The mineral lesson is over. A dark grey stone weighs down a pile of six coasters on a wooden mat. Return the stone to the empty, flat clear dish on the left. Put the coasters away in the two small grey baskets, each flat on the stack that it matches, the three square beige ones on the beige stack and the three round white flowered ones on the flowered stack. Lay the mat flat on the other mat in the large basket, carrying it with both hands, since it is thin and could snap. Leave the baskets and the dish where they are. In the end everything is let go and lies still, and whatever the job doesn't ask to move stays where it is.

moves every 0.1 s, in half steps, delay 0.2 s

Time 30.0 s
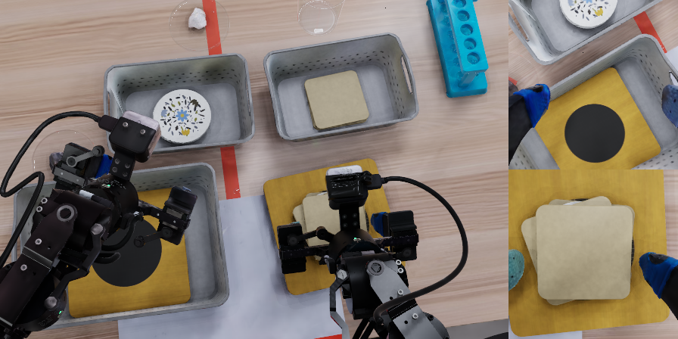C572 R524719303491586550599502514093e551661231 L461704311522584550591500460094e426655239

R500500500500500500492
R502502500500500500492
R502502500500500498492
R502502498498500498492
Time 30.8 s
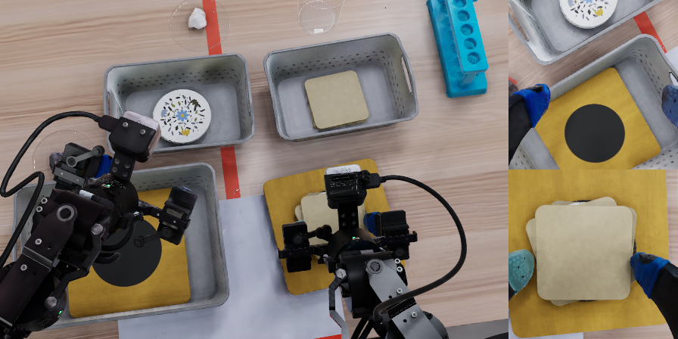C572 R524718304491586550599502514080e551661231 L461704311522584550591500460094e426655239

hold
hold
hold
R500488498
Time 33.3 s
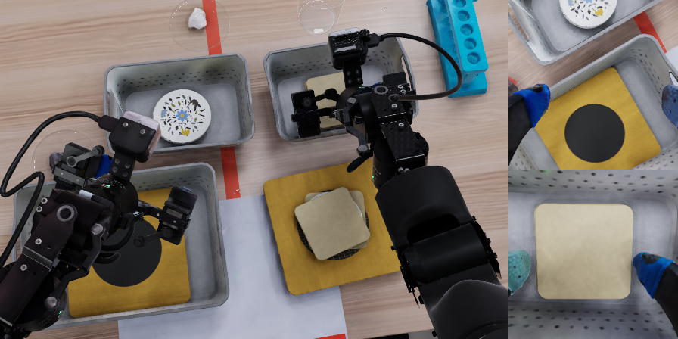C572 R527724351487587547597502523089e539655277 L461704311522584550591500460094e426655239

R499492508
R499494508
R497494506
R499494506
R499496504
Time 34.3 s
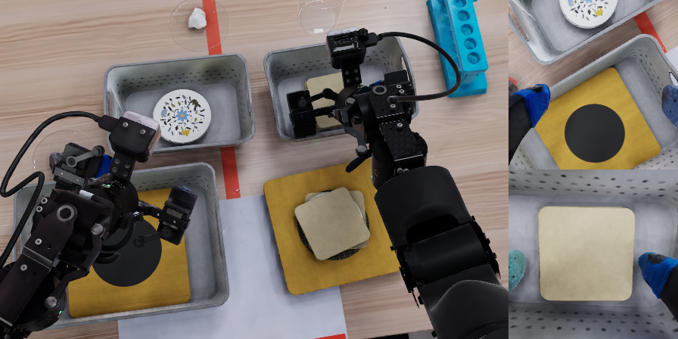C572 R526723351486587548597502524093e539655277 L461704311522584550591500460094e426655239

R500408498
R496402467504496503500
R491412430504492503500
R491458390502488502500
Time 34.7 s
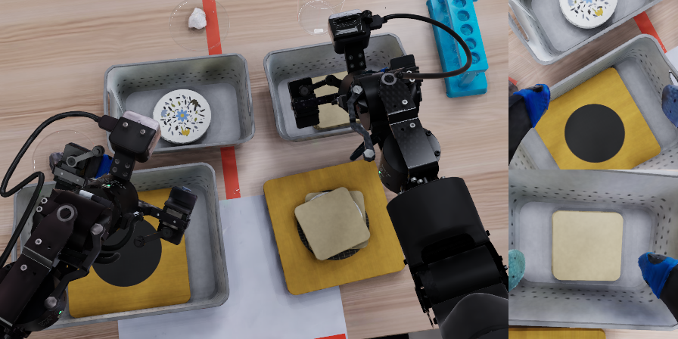C572 R526707349486587548597501526093e544658268 L461704311522584550591500460094e426655239

R487484375502486502500
R490502365498486502500
R491498372500486502500
R493506386500486502500
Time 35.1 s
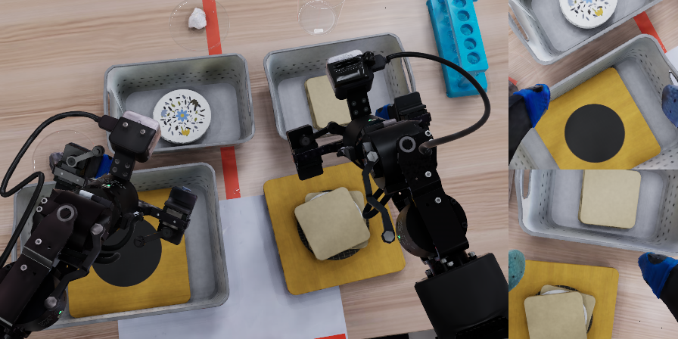C572 R523702325481587546594502535093e552662250 L461704311522584550591500460094e426655239

R493514400500488500500
R497538433500494500500
R497560459498496502500
R505562480
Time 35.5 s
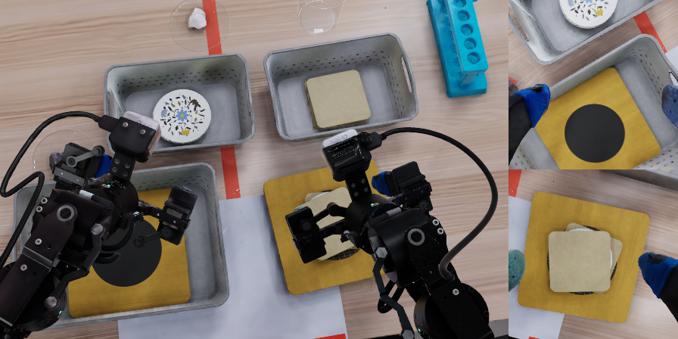C572 R522705306476586546591503542093e557660235 L461704311522584550591500460094e426655239

R502556488
R501540496
R500528498
R500512500
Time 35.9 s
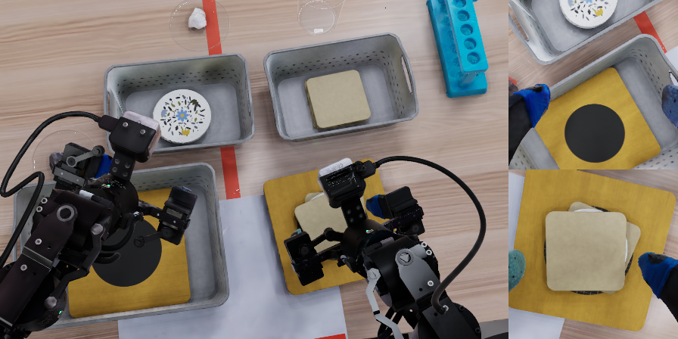C572 R522715304477586545590503543093e557659232 L461704311522584550591500460094e426655239

R498504500
hold
hold
R500508500
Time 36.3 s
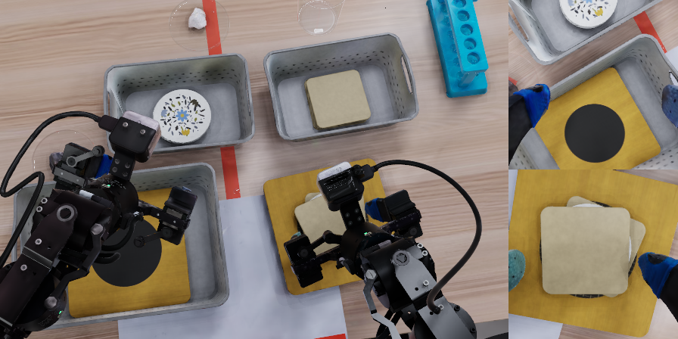C572 R522717304477587544591502542093e556660232 L461704311522584550591500460094e426655239

R500516500500498500500
R500516500
R500512498
R500506500500500500495
R500502500500500500495
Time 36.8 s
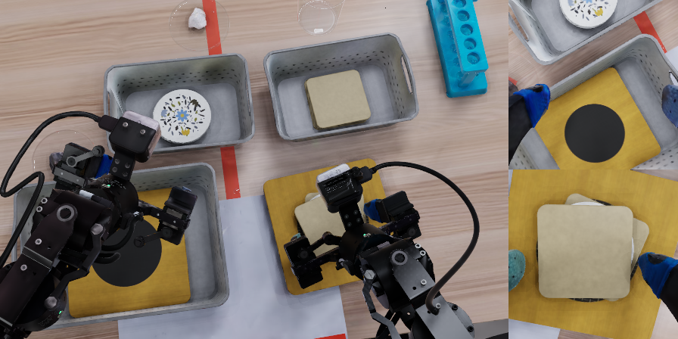C572 R522719304477586544590502543093e556660233 L461704311522584550591500460094e426655239

R500500500500500500492
R500500500500500500492
R500500500500500500492
R500500500500500500492
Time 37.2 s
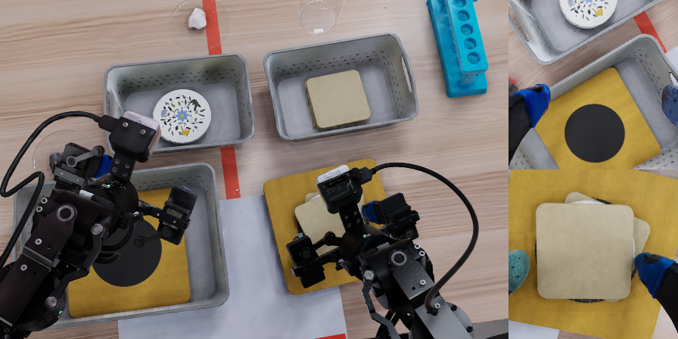C572 R522720304477587544590502543084e556660233 L461704311522584550591500460094e426655239

R498500500500500500492
R498500500500500500492
R500500500500500500495
R500500500500500500495
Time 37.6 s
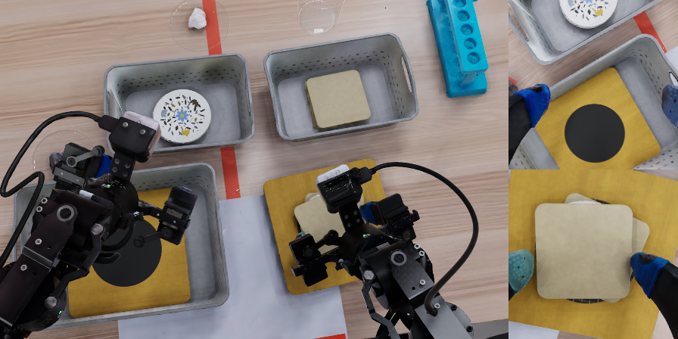C572 R522719304477586545590502543079e556660233 L461704311522584550591500460094e426655239

R500500500500500500506
hold
hold
hold
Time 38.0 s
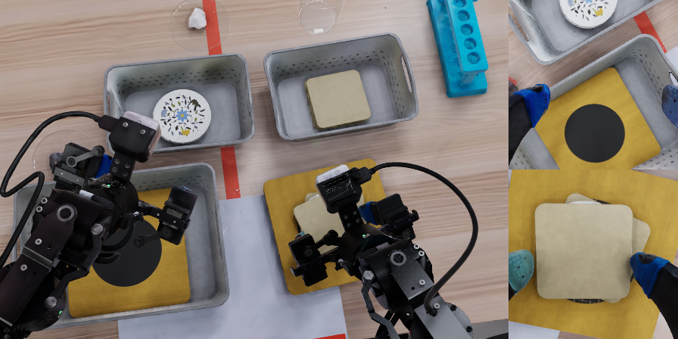C572 R522719304477586545590502543079e556660233 L461704311522584550591500460094e426655239

R500488500
R500476500
R501446504
R503426506
R505420551504508501500
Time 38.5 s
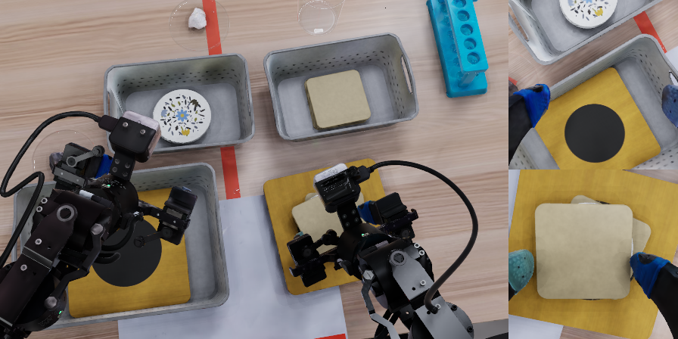C572 R522715303477587543590502544079e556660234 L461704311522584550591500460094e426655239

R508426588504512501500
R513450629506518501500
R511480641504520503500
R515498639500520500500
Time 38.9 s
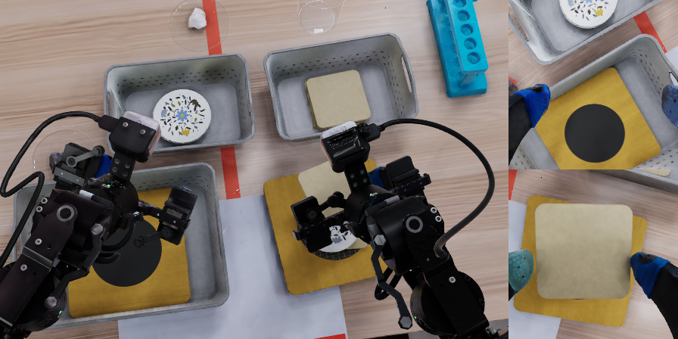C572 R523703315479587545592501540079e555661241 L461704311522584550591500460094e426655239

R515500639500520500500
R512522619500516500500
R511544596500514500500
R510570546496508499500
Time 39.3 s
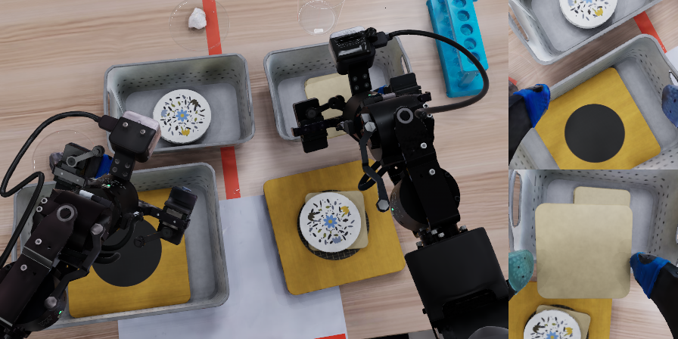C572 R525702346485585550596502526079e546660264 L461704311522584550591500460094e426655239

R506582513
R503576494
R503564492
R500540500
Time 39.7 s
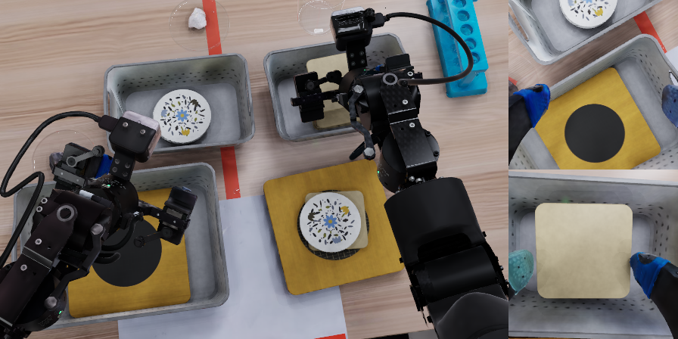C572 R527717351487586548597502522079e541657274 L461704311522584550591500460094e426655239

R502526500
R500514498500500500515
R500504500500500500515
R498500500500500500509
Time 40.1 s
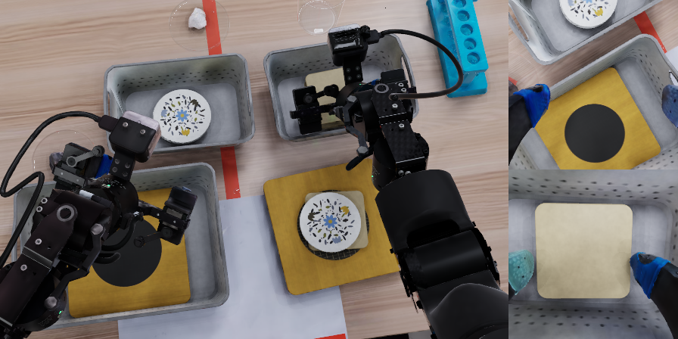C572 R527723351487586548597502522084e538655276 L461704311522584550591500460094e426655239

hold
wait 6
R500484500
R500470500
R503436505 L521500497500504500500
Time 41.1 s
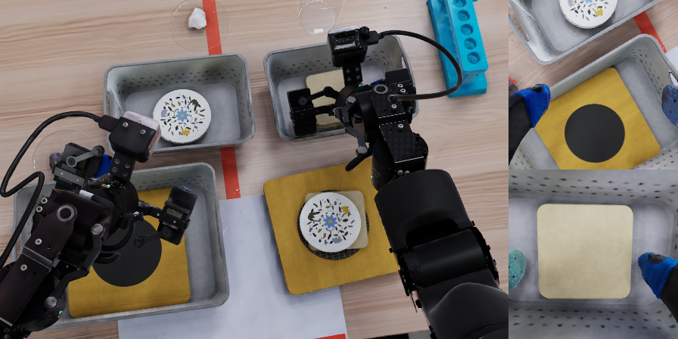C572 R526722351486587547597503523093e539656275 L461704311522584550591500460094e426655240

R510410503 L541500494500510500500
R534406485504504501500 L584498489500518498500
R559414464506506503500 L615498485500524498500
R591456440502508500500 L637494484501528496500
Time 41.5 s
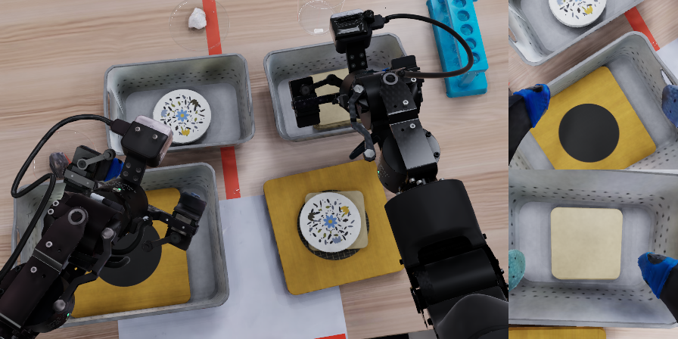C572 R527710350487587547597502523093e543658271 L465705310523585548590501456094e428656240

R598484435502508500500 L642494483501528496500
R594500432500508498500 L642494483502528498500
R585500437500506498500 L638496482502528500500
R572496449500504500500 L625504485500526500500
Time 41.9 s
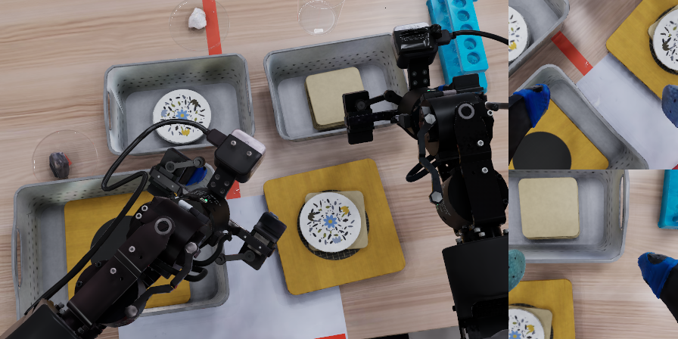C572 R545702338489587549598502517093e554660258 L492704306533584542580500439094e439660246

R564496456500504500500 L613510487500524500500e577504527
R551498465502504500500 L574536494500516500500
R544498470 L545558496500510500500
R531498478 L510568497
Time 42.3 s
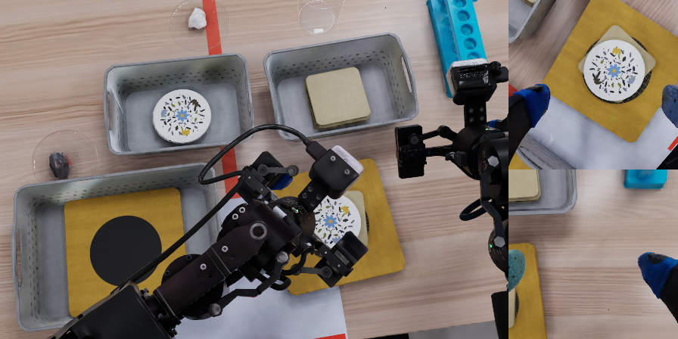C572 R559702328491587549599502514093e562659247 L516706303540584536568499427094e453662252

R524496485500502500500 L504558499
R511498493 L504538499
R504498499 L503528496
L504512499
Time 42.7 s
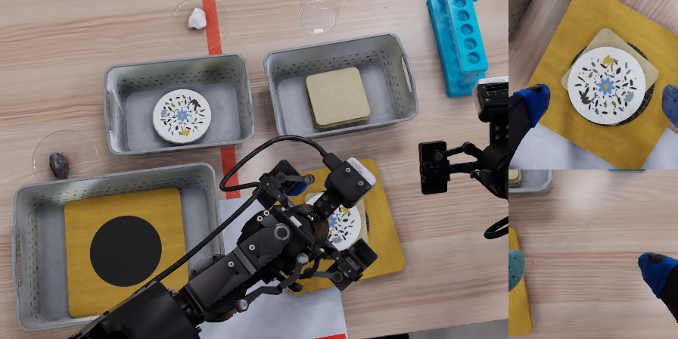C572 R565702324492587549599502513093e564657243 L518718303540584536566500425094e458663252

L506502499e497496508
L506498499e495496509
L501498504
L497498508
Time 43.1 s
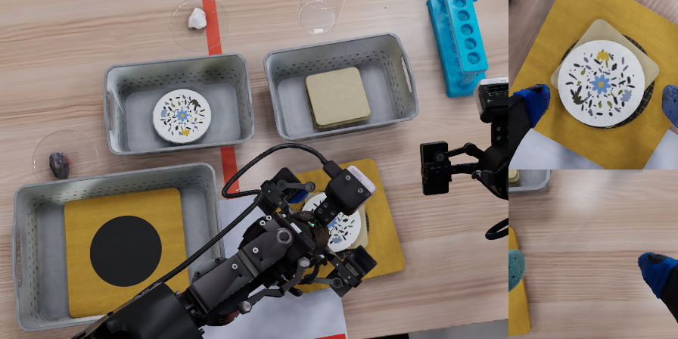C572 R564702324492587549599502513093e564657243 L519720301541585534565499424094e458663253

L499498506
L499498504
hold
hold
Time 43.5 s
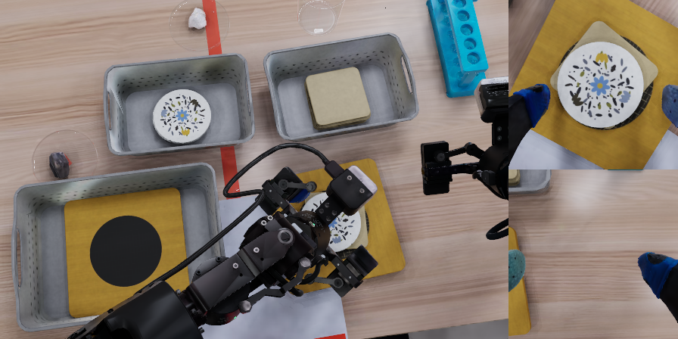C572 R565702324492587549599502513093e565657243 L519720302541585534565499424094e458662253

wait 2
L500508502
L497514504
L498514502
L504510499
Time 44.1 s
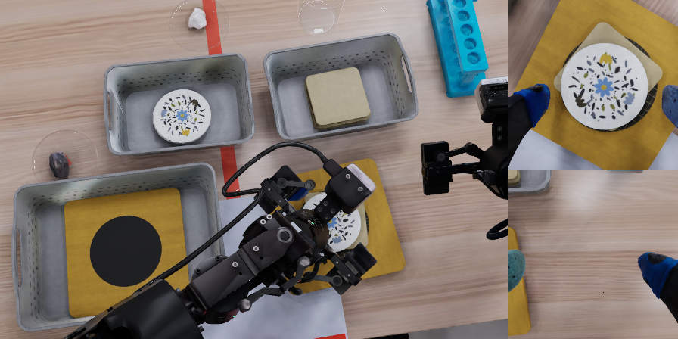C572 R565702324492587549599502513093e565657243 L519721303540584535566500425094e458662253

L508504499500502498495
L506500497500502498495
L503500496500500500492
L503500496500500500492
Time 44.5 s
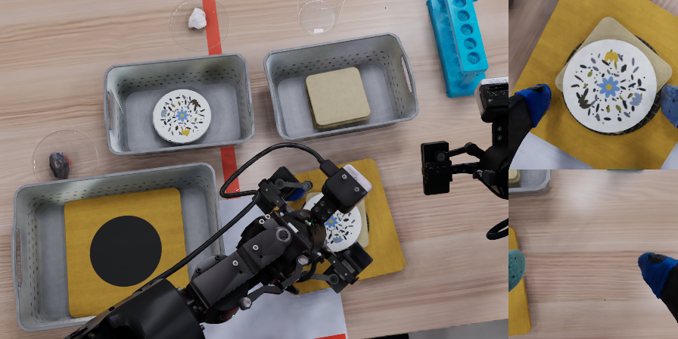C572 R565702324492587549599502513093e565657243 L518723303540584536566500425091e459662254

L503500496498502500492
L503500496498502500492
L503500496500500500492
L503500496500500500495
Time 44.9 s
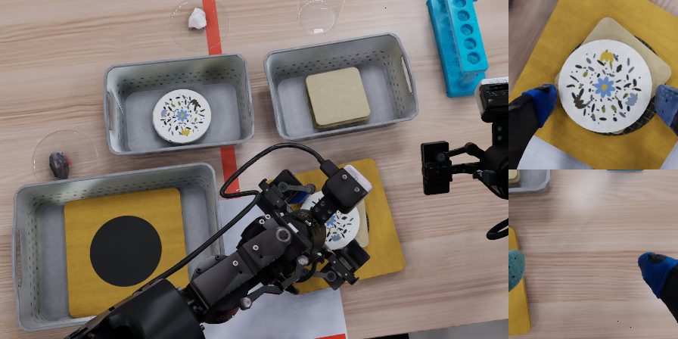C572 R565702324492587549599502513093e565657243 L519723303541584536566500425082e459662254

L502500498500500500495
L502500500500500500506
hold
hold
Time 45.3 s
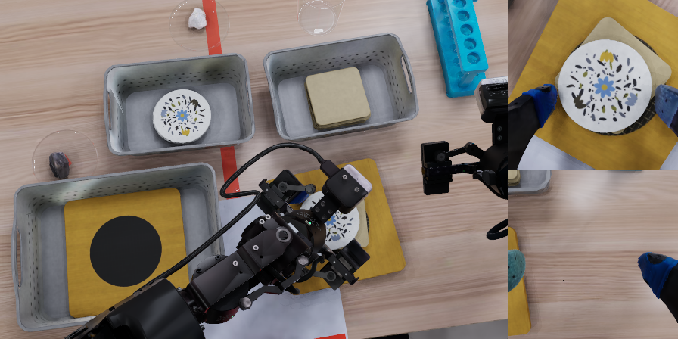C572 R565702324492587549599502513093e565657243 L519723303541584536566500425082e459662254

hold
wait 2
L500488500
L500474500
L499444504
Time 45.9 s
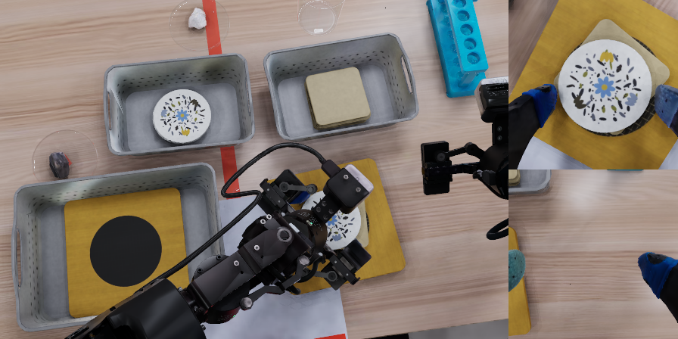C572 R565702324492587549599502513093e565657243 L519722303540584535566500425082e458662254

L491426505
L463418533502480498500
L435422560503464496500
L402454580502450498500
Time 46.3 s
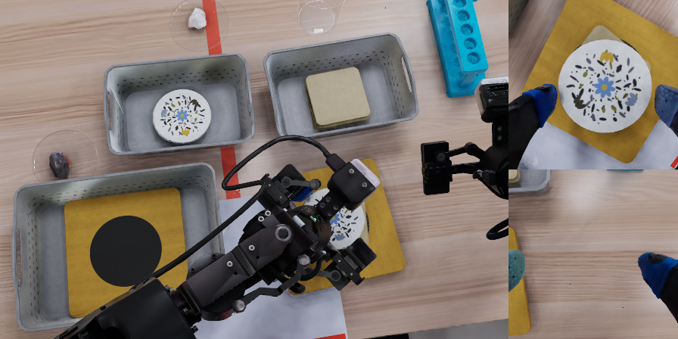C572 R565702324492587549599502513093e565657243 L517710303539585536569499427082e455662254

L389482588504442501500
L381498589502440502500
L381500589500440500500e481486524
L379498590500440500500e488482531
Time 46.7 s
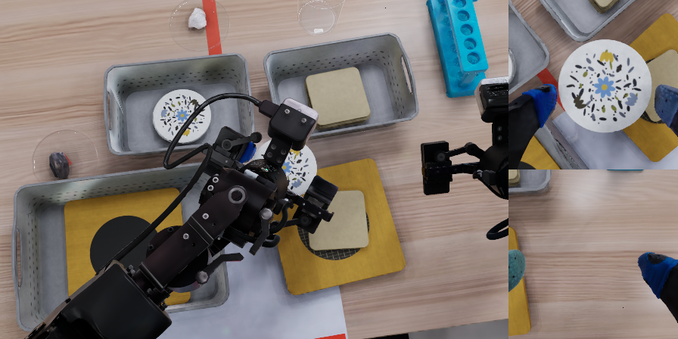C572 R565702324492587549599502513093e565657243 L500704317525584547589500454082e451661256

L377498590502440502500
L394514578502446500500
L414528567500454500500
L450554538498474500500
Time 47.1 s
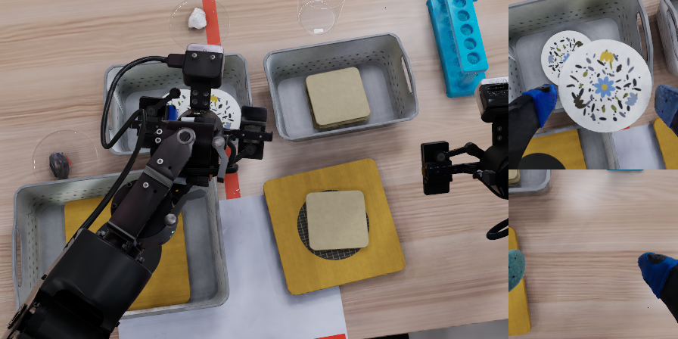C572 R565702324492587549599502513093e565657243 L477705334503584554600501494082e450658261

L476570517500488500500
L494572499
L497562494
L494538501
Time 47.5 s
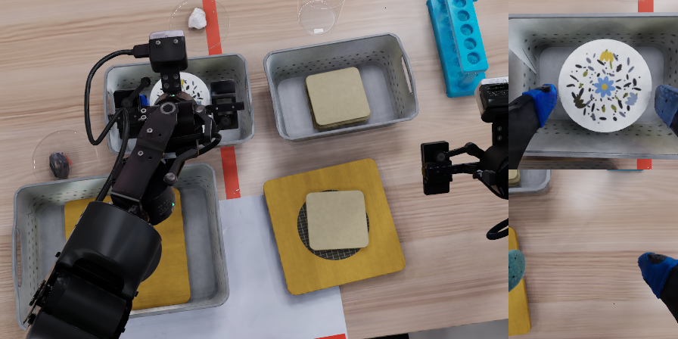C572 R565702324492587549599502513093e565657243 L468718341494584554599501510082e456655267

L495522503
L497508504500498498514
L499500504500500498513
L499498504500500500508
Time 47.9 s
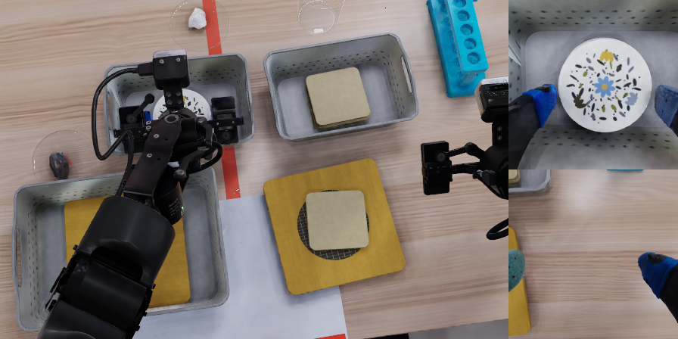C572 R565702324492587549599502513093e565657243 L468724340494584553599501510084e460653269

L497498504
L499496504
L497496504
L497498504
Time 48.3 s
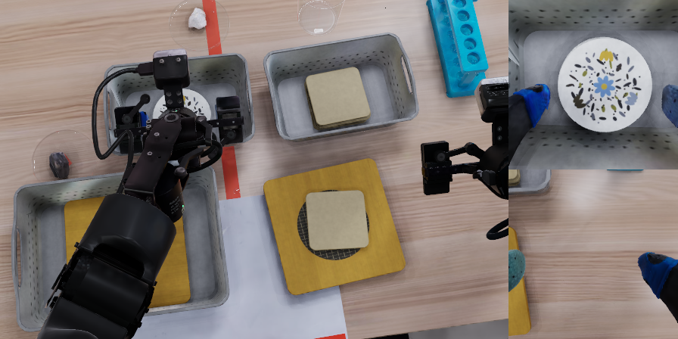C572 R565702324492587549599502513093e565657243 L468724340494585553599501510094e460653269

hold
hold
hold
hold
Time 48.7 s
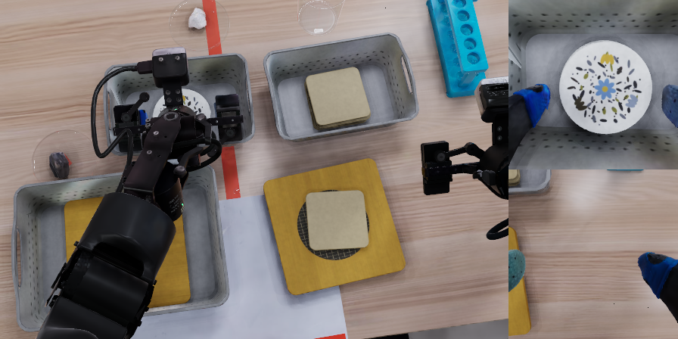C572 R565702324492587549599502513093e564657242 L468724341494584553599501510094e460652269

R483500492 L500486500
R464500483500502500500 L500472500
R426500466500504500500 L498442500
R398502452 L495426489500502500500
R375502443500500502500 L493420465504520501500
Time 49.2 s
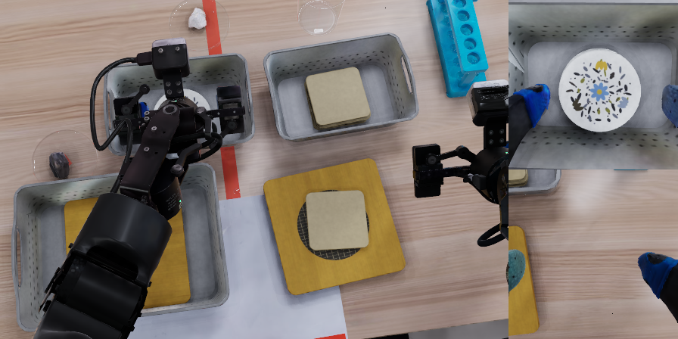C572 R559701321494586550600501510093e561659239 L468717341494585552599500511094e455654266

R373500442500502502500 L487428436504536501500
R376508445499502504500 L480466408500542502500
R390516451499502504500 L484490407500544500500
R428544466 L488506412498538500500
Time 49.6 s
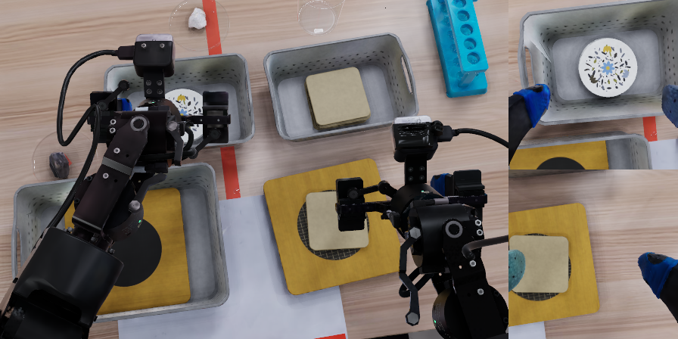C572 R538702311495586550600501508093e553661232 L465704334503584555600500495094e443657258

R460566480 L485506421498532502500
R492574487 L488502440500526500500
R495564489e505502511 L487502450500522500500
R497544495e510502514 L491502462500516500500
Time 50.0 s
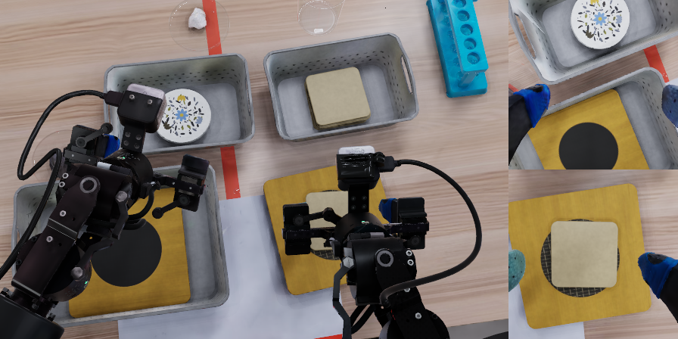C572 R525710306494586551600502507093e546662229 L462704318517584552595500470094e431657245

R500528498 L494504473498510502500
R498514500 L498502486
R498506500 L499502492
L499504494
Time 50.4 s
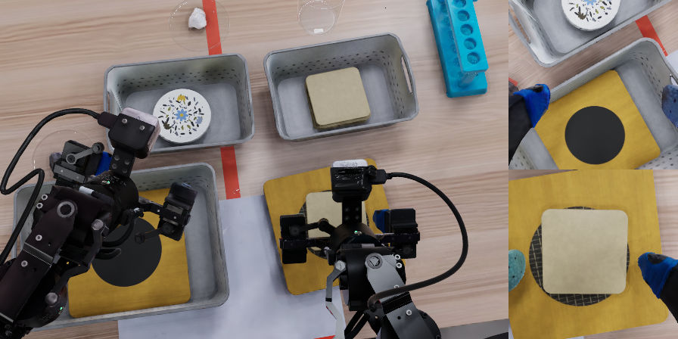C572 R525719305495586550600502507093e546662230 L461703312522584550592500460094e426655240

L499504494
L499504494
R496502499 L499504494
L499502496
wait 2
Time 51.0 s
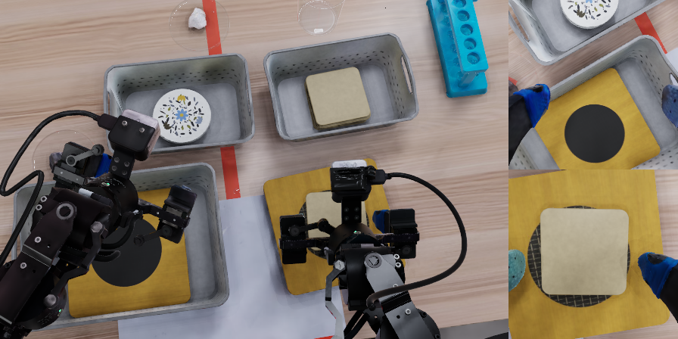C572 R525719305494586550600502507093e546662230 L461704312522584549592500460094e426654240

hold
R500508500
R500516498
R501516496
R498512498
R498506500500500500495
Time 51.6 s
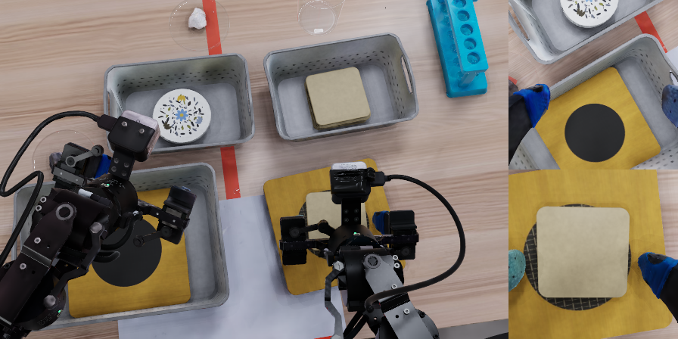C572 R525721305495586550600502507093e546662230 L460704311522584549592500460094e425654240

R498502500500500500495e507500505
R498502498500500500492e509500505
R502502498498500500492
R502502498498500500492
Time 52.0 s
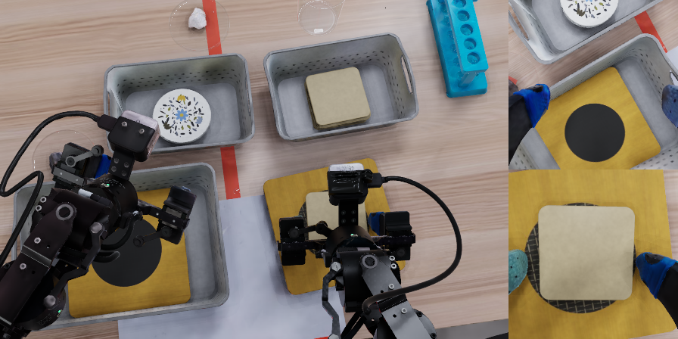C572 R524721305494586551600502507087e546662231 L460704311522584549592500460094e425654240

R500502498498500500492
R502502498500500500492
R502502498500500500492
R502502498498500500495
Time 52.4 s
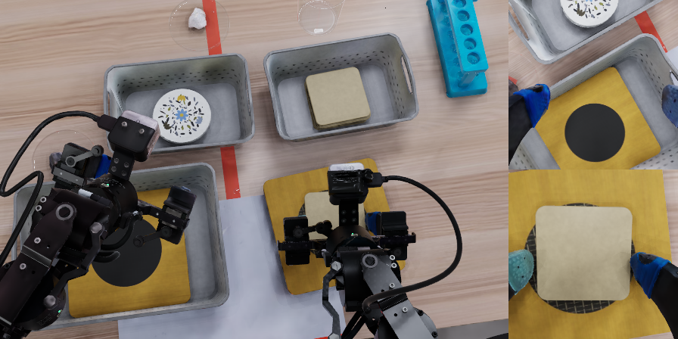C572 R525721305494586551600502507079e547662231 L460704311522584549592500460094e425654240

R500502498498500500495
R502502498500500500506
hold
hold
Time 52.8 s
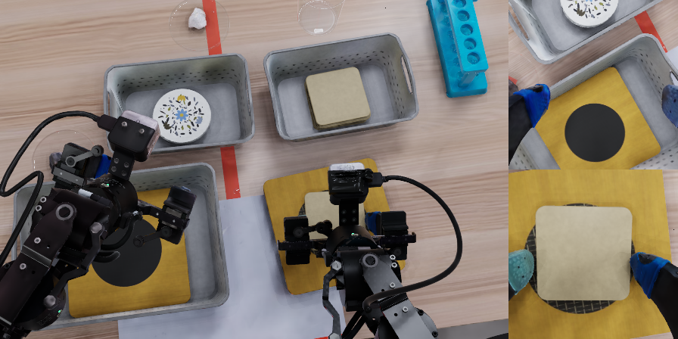C572 R525721305494586551600502507079e547662231 L460704311522584549592500460094e425654240

hold
R500488498
R500474498
R498446500
R496418512
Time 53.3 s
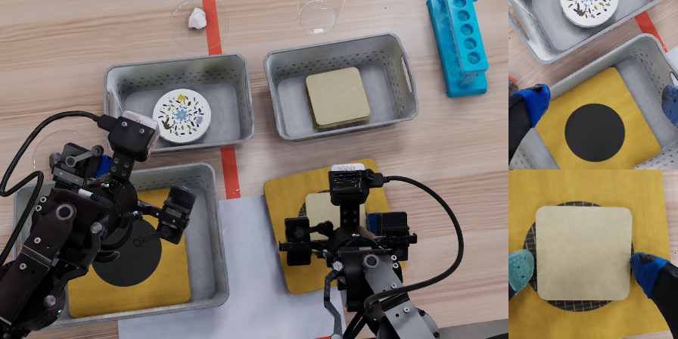C572 R525721304494587549600503507079e547662231 L460704311522584549592500460094e425654240

R495404548506496501500
R497404578506492501500
R501430625512490502500
R504466646510488501500
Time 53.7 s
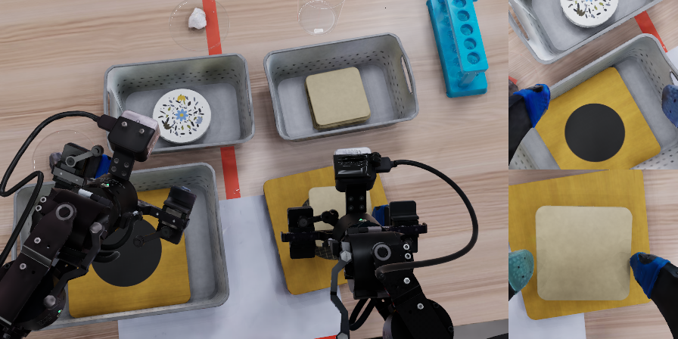C572 R525706309493589546600502510079e549662238 L460704311522584549592500460094e425654240

R508490646504488499500
R511492645502490498500
R507508628504492501500
R503528609504492501500
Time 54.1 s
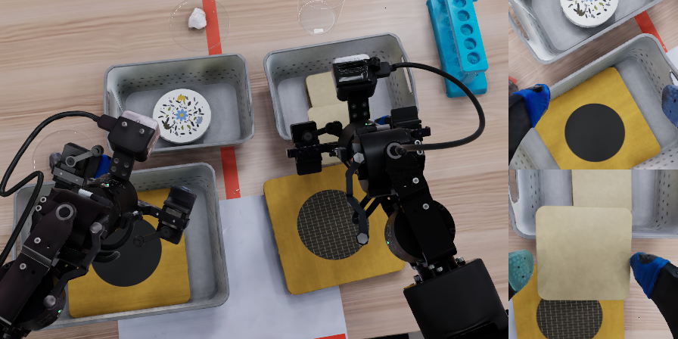C572 R526703334489587547598502519079e547662256 L460704311522584549592500460094e425654240

R500558557
R499570522
R494568501
R496554499
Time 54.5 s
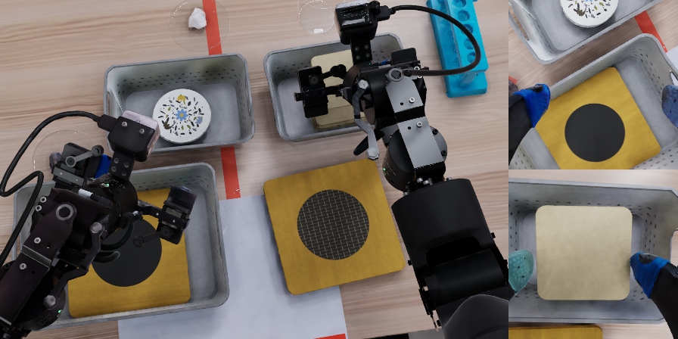C572 R527713352487586549598502522079e543657273 L460704311522584549592500460094e425654240

R495530507
R493520507
R493506507502498500515
R493498505502498500515
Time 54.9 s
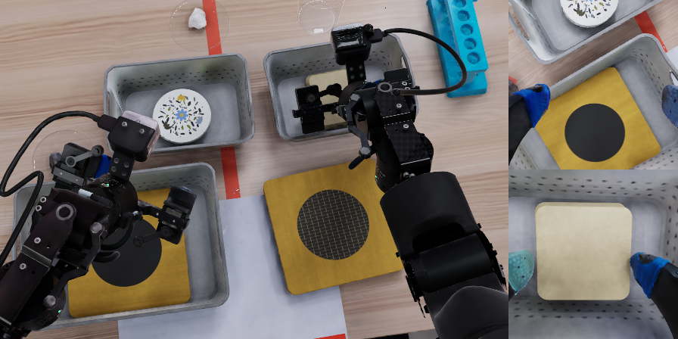C572 R528721351488587548598502522079e540656275 L460704311522584549592500460094e425654240

R493494505502498500509
R493494505
R493494505
R493494505
